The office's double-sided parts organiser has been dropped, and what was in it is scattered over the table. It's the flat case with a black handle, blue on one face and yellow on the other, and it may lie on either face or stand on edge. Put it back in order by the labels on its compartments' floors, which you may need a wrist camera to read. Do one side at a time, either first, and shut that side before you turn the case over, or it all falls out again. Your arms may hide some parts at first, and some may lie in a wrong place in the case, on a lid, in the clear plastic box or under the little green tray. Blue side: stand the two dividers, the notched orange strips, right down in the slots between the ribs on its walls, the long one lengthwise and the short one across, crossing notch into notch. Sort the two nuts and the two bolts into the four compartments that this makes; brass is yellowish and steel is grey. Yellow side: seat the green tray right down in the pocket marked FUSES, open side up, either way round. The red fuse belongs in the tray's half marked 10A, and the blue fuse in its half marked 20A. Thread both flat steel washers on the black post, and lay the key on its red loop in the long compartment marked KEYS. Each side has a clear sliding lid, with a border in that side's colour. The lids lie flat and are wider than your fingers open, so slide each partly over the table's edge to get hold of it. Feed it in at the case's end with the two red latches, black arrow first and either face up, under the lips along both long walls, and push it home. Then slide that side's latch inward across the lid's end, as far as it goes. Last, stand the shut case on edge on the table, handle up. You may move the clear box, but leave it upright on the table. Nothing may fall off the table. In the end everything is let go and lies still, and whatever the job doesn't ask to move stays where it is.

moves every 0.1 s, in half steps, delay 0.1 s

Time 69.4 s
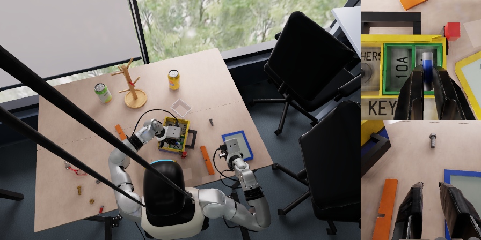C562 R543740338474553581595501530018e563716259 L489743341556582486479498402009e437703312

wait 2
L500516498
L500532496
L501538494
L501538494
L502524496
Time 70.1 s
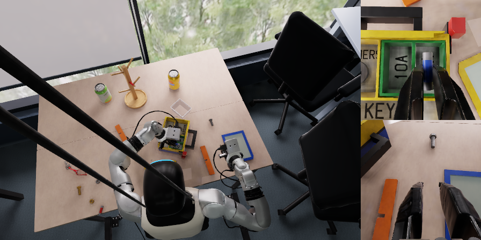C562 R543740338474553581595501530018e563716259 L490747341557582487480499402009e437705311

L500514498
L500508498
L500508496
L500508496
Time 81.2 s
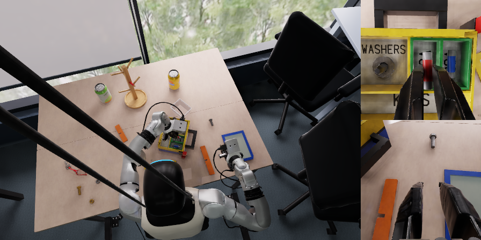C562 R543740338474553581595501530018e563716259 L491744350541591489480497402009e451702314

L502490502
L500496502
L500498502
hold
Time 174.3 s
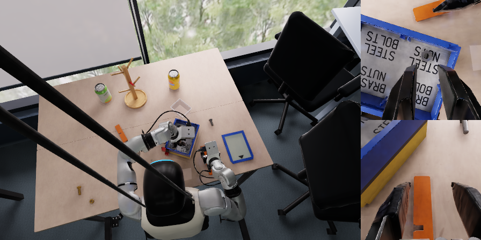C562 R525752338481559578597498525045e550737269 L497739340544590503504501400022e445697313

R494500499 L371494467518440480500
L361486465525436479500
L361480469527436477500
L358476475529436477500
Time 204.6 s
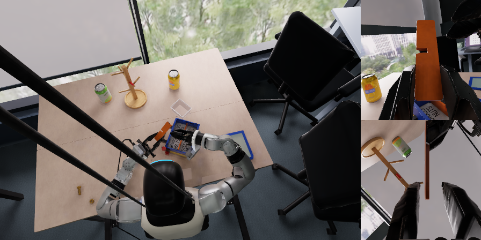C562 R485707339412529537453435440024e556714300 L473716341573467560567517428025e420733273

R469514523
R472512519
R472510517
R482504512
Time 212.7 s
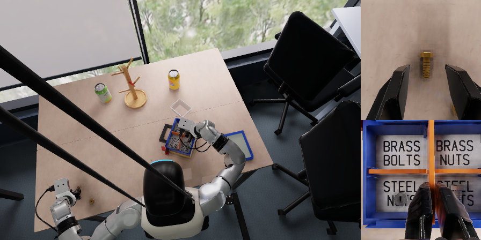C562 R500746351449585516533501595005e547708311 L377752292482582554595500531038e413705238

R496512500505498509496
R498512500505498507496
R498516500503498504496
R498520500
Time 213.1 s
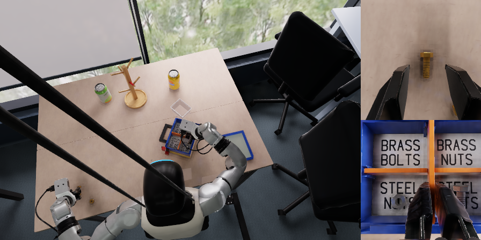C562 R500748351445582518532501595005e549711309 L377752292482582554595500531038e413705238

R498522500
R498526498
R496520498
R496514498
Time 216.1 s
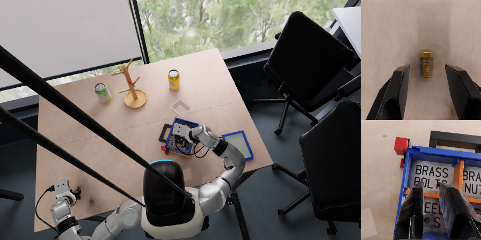C562 R488741342436576511517501599016e547712309 L377752292482582554595500531038e413705238

R449510456501480512500
R471528474501488508500
R484548484500494504500
R493538493
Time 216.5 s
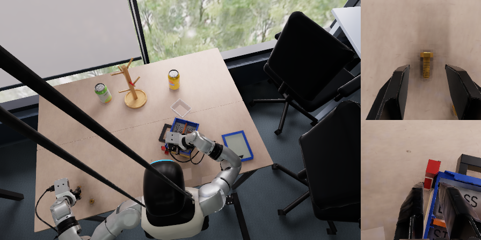C562 R480744335429571504507501600016e545717309 L377752292482582554595500531038e413705238

R498520500
R500508500
R500506498
R500508498
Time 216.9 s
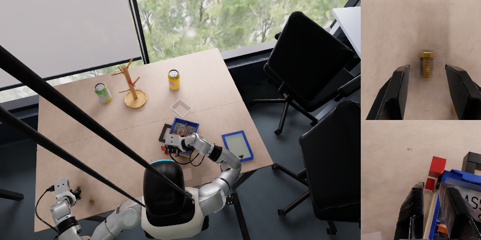C562 R479747335429570504506500600016e545719308 L377752292482582554595500531038e413705238

R500508498
R500506498
R502506498
R502506498
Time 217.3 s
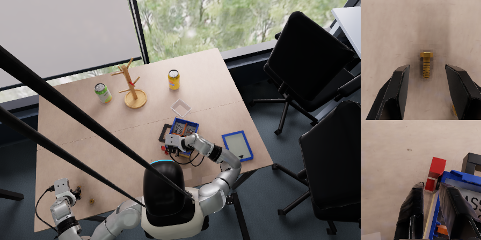C562 R479747335428570504506500600016e545719308 L377752292482582554595500531038e413705238

R502506498
R502506498
R502506498
R502504498
R502504498498500498484
R502504496498500498484
R501504494496498500494
hold
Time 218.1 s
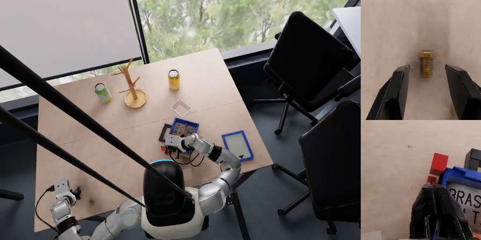C562 R479748335430571503506501600000e545719308 L377752292482582554595500531038e413705238

R498496502
R498496502
R490498503
R479502506
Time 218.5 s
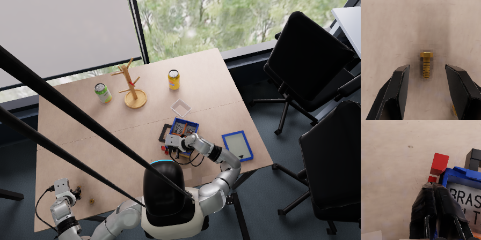C562 R479748335429571503506502600000e545719308 L377752292482582554595500531038e413705238

R475502507
R477500509
R487498509
R493496507
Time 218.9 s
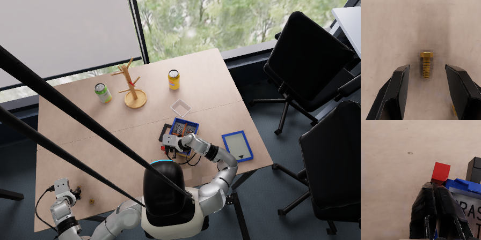C562 R476749335429570502506503600000e542720310 L377752292482582554595500531038e413705238

R497496506
R497496506
R497496506
R497496506
R498496504
R498496504
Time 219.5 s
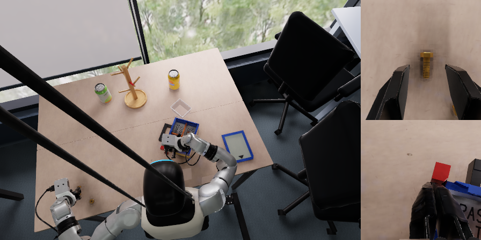C562 R475749335429571502505503600000e541720310 L377752292482582554595500531038e413705238

R500496502
hold
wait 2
L496520518
L490540533
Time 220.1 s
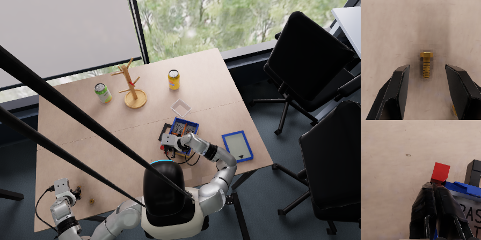C562 R475749336429571503506502600000e541720310 L377752292482582554595500531038e413706239

R510496497 L489550529
R519492496 L490550513
R525488491 L496542502
R526488487 L498536500
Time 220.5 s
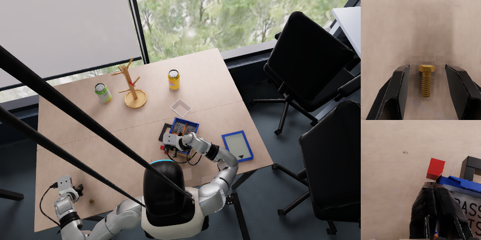C562 R477748337430571505507499600000e543719310 L376759297483582554595499531038e411709242

R518494488 L498522498
R505498489494498499500 L498512498
R497500490494498501500
R497502490494498499500
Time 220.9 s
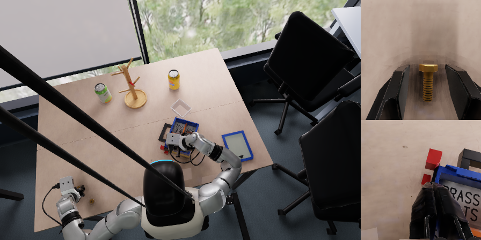C562 R481746337430571506507498600000e545718308 L375763296483583554595499531038e411711243

R497502490
R497502492
R499502494
R498502496
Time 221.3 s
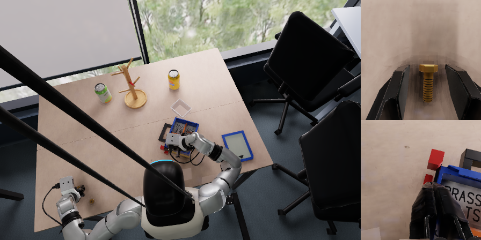C562 R480746336430571505506500600000e545718309 L375763296483583554595500531038e411711243

hold
hold
hold
L500498502502500500462
L500498500500500500462
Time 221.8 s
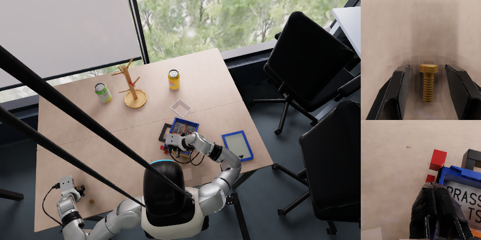C562 R480747335430571504506501600000e545718309 L375763296483583554595500531031e411711243

L500498500500500500477
L500500500500500500483
L500500500500500500483
L500500500500500500483
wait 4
R508494517503516504540 L506474503502502498490
R516488534505532507540 L509448505502504496490
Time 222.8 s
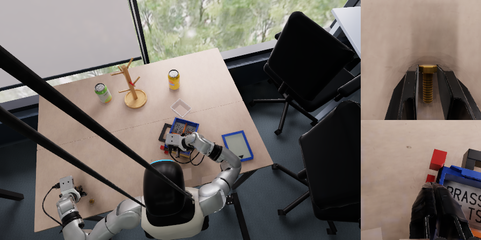C562 R480747336430571504507501600005e545718308 L375762296482582554595500531018e411710243

R521480547509542511540 L547442532514522482490
R522476551509544511540 L582452558526538467490
R539470565512562514529 L618458574533556458490
R555466577512578518515 L638456579537566458490
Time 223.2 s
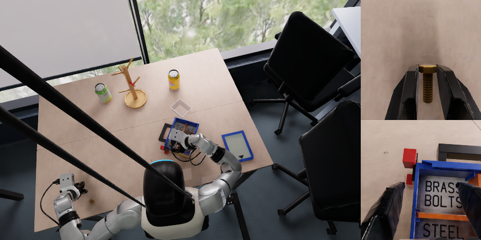C562 R484745343430567524531498595063e545722306 L383755302499579561598487518018e411707243

R575464579514588522500 L652452579537576462490
R587466579514590522500 L654452573536580468490
R599470568512592520500 L657452565533584476490
R606474561510592519500 L658456557532584482490
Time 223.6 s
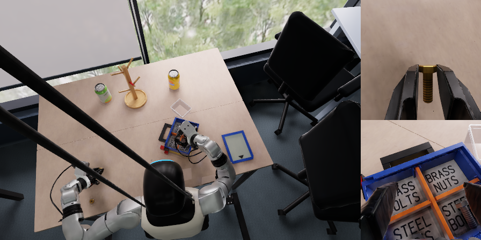C562 R495740356444556561574500568072e541731301 L408746316543560567590469470018e409709249

R615484548506594519500e456538479 L660462547527586491490
R622492541504594519500e458528481 L660466541524586499490
R618500524501590522500 L661478535521588509490
R613506517499590524500 L659490531518586516490
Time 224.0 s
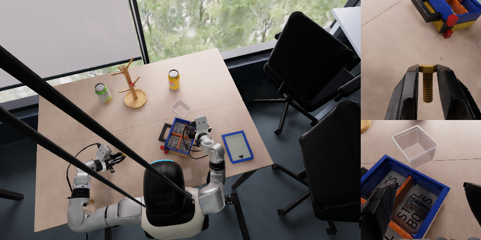C562 R514738364479549584598510518072e532738298 L435737328575546547561478424018e407710263

R616512508495592522500 L658508527513584526490
R617514502494592519500 L656522525510582537490
R608518493490592519500 L650536530508580547490
R600522488486592518500 L640544539509576556490
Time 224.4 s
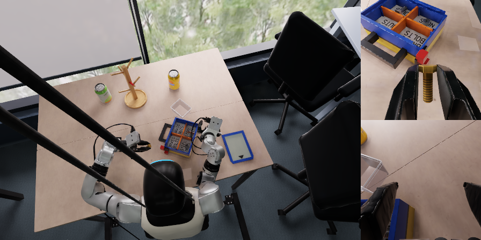C562 R532740365517552583590525465072e521739298 L464733335584553512516497401018e413714287

R585526480482590520500e465482524 L606548537506558553490
R578530475477588521500e474474529 L575544533504544549490
R560530471473584523500 L543534525502528536490
R546530469471582525500 L534522522503522527490
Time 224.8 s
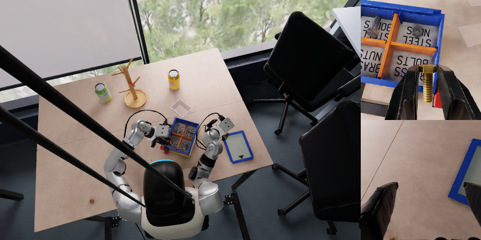C562 R547745362548566558555529421072e514736303 L484740341567573487482500402018e431711307

R533530464465582526500 L528514519504518521490
R523528462460580528500 L534506518506520519490
R510524463458578529500e498424554 L520500515507514513490e541468515
R503520462456576529500e509412556 L507496509505508507490e517474508
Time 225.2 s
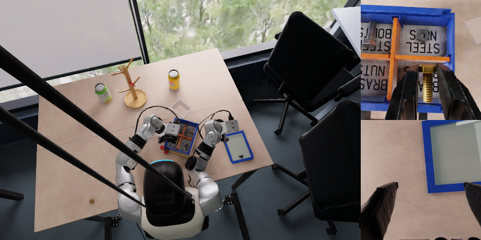C562 R551751357551585516506515401072e511727311 L490743344556581481471498404018e442708312

R497514471468548516500 L500494502
R506506483482522502500 L506492501
R507496495495504493500 L506488503
R512484503501500490500 L506488503
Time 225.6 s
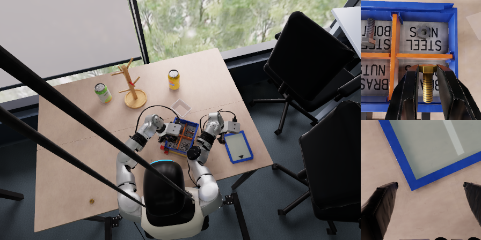C562 R549755352539592489480497402072e512717317 L489744345554582480470497405018e443706313

R511480505501500490500 L506490501
R511480505501500488500 L504494500
R509482505503500490500 L504496500
R505488505503498494500
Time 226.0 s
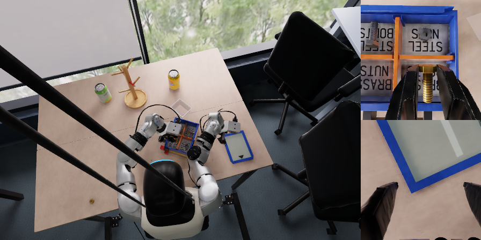C562 R550754352541590488479497402072e513717317 L490743345554582481469499405018e444706313

R502494502
R500498502
hold
hold
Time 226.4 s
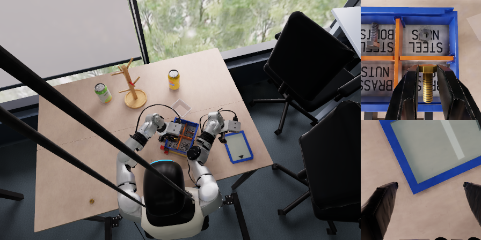C562 R551753353543590489479498402072e512717317 L490743345554582481469499405018e444706313

hold
L500514498
L502528498
L502544498
L500552500
L498546502
L496536502
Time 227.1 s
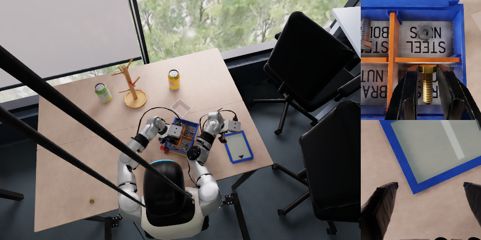C562 R551753353543590489479498402072e512717317 L491749345555582481468499405018e445708313

L496522502
L496512502
L498508500
L498506500
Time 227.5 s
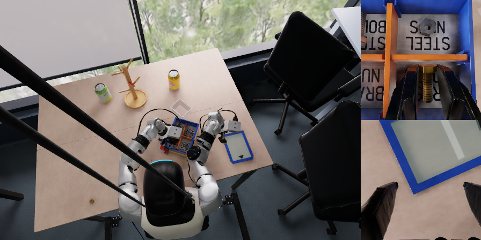C562 R551753353543590489479498402072e512717317 L491752345555582481469499405018e446710313

L498506498
L498506498
L498504498
L496504500
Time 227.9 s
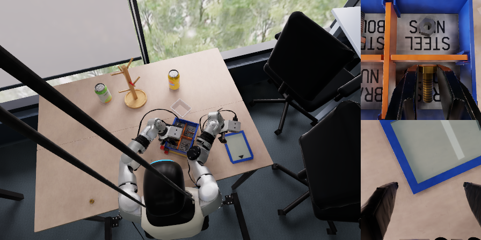C562 R551753353543590489480498402072e512717317 L491752345554582481468499405018e446710313

hold
hold
hold
hold
